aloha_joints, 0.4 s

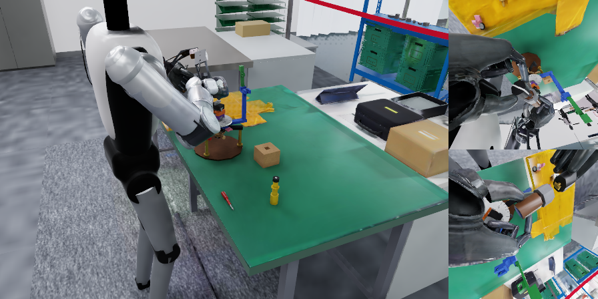R joints -43 -1 69 -84 -6 -17 37, 389 106 246, -4 82 -57, 100 4 -2, 28, tips 70 133 65, 40 134 144, 26 99 68, 2 107 72, -20 113 68. L joints -11 45 -28 -112 80 20 30, 379 213 247, 24 -96 13, -73 -9 68, 29, tips 50 -125 90, 6 -131 147, -8 -97 68, -29 -99 69, -49 -97 67. Camera -161 -1176 768, 38 77 -51, 90 -44 0
[-0.188, 0.780, -0.491, -1.958, 1.402, 0.356, 0.523, 0.30, 0.050, -0.125, 0.090, 0.006, -0.131, 0.147, -0.008, -0.097, 0.068, -0.029, -0.099, 0.069, -0.049, -0.097, 0.067, -0.758, -0.024, 1.200, -1.472, -0.112, -0.299, 0.639, 0.27, 0.070, 0.133, 0.065, 0.040, 0.134, 0.144, 0.026, 0.099, 0.068, 0.002, 0.107, 0.072, -0.020, 0.113, 0.068]

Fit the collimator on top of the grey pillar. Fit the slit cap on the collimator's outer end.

[-0.188, 0.780, -0.491, -1.958, 1.402, 0.356, 0.523, 0.00, 0.051, -0.124, 0.090, 0.006, -0.131, 0.147, -0.008, -0.097, 0.068, -0.029, -0.099, 0.069, -0.049, -0.097, 0.067, -0.761, -0.024, 1.200, -1.451, -0.137, -0.272, 0.595, 0.00, 0.070, 0.133, 0.065, 0.040, 0.134, 0.143, 0.026, 0.099, 0.068, 0.002, 0.107, 0.071, -0.020, 0.113, 0.068]
